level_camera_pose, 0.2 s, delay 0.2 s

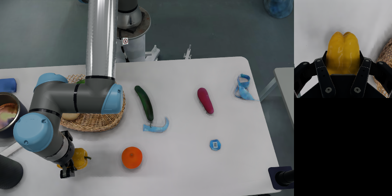R -244 778 170, 0 100 1, -19 -1 98, 62. Camera 856, 0 89 46, 100 0 0
R439695292500600501481499598062

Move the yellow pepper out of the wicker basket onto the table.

R439697292499600501481499598022
